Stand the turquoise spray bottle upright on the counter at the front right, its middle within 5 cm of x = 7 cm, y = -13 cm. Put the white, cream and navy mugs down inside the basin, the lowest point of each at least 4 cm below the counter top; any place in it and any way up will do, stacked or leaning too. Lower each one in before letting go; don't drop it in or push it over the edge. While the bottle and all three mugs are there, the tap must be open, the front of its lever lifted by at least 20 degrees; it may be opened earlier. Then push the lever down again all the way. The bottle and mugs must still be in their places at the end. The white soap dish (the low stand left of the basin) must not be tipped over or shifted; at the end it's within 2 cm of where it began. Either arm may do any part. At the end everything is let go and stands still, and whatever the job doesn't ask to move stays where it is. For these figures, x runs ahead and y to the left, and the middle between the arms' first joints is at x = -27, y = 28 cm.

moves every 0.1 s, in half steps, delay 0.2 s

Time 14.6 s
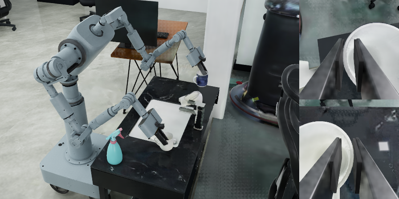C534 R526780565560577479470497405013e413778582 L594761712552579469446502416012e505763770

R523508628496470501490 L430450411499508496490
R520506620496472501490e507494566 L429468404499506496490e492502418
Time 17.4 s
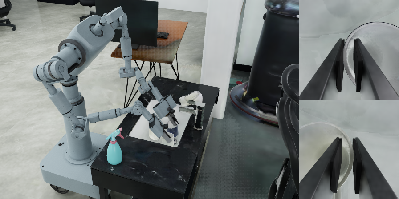C534 R534823610561579489503484401024e401780601 L545819646554579471435517426024e473779749

R499498498 L500498500502500499517
R494472500501498502500 L493470505498500501500
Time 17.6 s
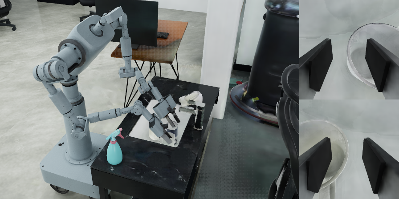C534 R534823610561579489503484401040e402780601 L545819646553579471435516426059e473779748

R486446503 L486444509
R484418504506496500500 L482412509494506506500
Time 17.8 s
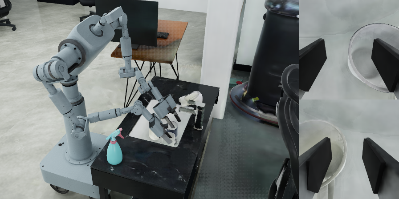C534 R532821610560580490504485401040e402780602 L545817646553579471435516425062e473779748

R481396505513492500500 L479388507491512510500
R481384500515490499500 L487378498483510506500
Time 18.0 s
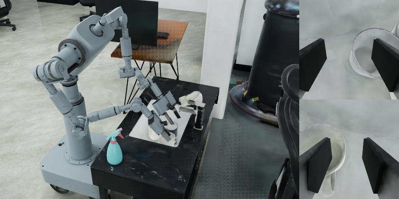C534 R530812611560580493505487401040e403780602 L542808647550580468433513427062e474779748

R482380496515488501500 L491380493478506504500
R478400480513490502500 L496402484476498492500
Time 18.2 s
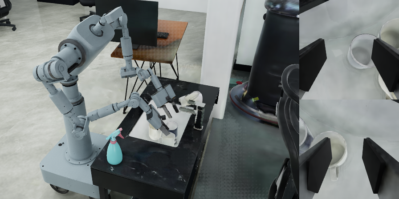C534 R528800612560580500509493401040e405779601 L540795647547579461430507429062e476778748

R477420466508494499500 L503424473474490482500
R467446448 L502442465474484475500
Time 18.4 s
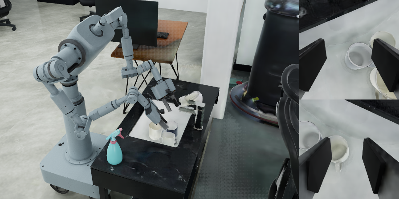C534 R526788610559580507514498401040e409778599 L541783646550574454430502428062e476778747

R462460435 L505444460471478468500
R454462425 L504448458474476463500
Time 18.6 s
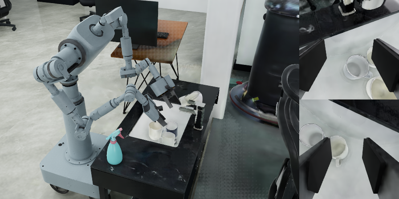C534 R522782605559580509515500401040e411778596 L542775643559563450435501424062e472779747

R447458417 L502448459476476462500
R459466432e498500482 L505450460478478463500
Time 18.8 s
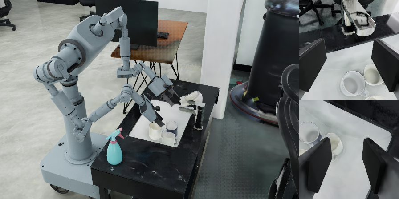C534 R517778597559580509515500401040e410778592 L543769638572548450443501418062e466781746

R471474449e502498495 L507454461481480466500e458500466
R485486476 L521468465487486475500e480494463
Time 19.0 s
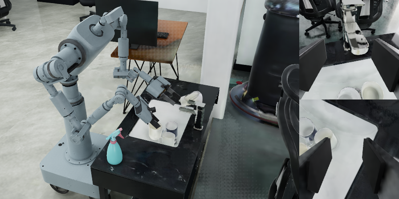C534 R512774589559580508515499401040e410779589 L544763634582532453451501413062e461781744

R498496494 L533482467492490484500
L555494465497494491500
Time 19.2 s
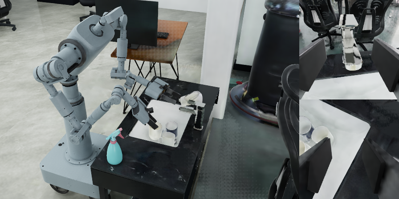C534 R510773586559580509515500401040e410778589 L545760629587521456455500411062e459781741

L576504462
Re500500517 L569502469
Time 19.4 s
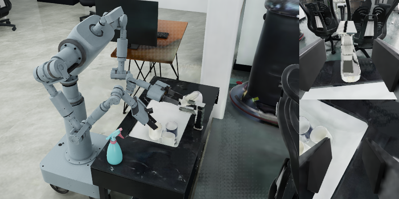C534 R510773586559580509515500401040e410778589 L551759625589517458457500410062e462779737

Re500498519 L557498475
L529498487e538486493
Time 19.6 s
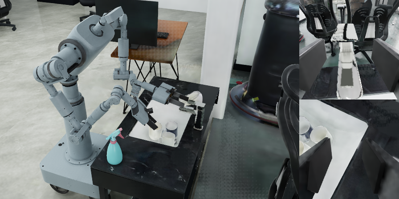C534 R510773586559580509515499401040e411778590 L558760622589517458457501410062e466777734

L508496499e524494502
hold
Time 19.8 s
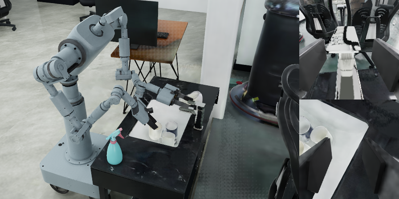C534 R510773586559580509515500401040e411778591 L562760620589517458458500409062e470776733

hold
hold
